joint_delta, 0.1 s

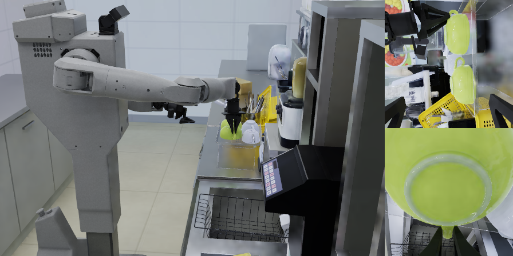R joints -81 4 97 58 10 -52 86, 618 198 204, 6 -17 -98, 98 21 2, 12. L joints -42 32 25 -123 -51 -25 6, 418 374 232, 89 -42 -14, -13 6 -99, 89. Torso joints -227. Base. Head 0 55. Camera 536 -1716 915, -6 94 -34, 100 6 0

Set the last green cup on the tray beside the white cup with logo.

R510501493495515502502488 L500500500500500500500501 B500500500
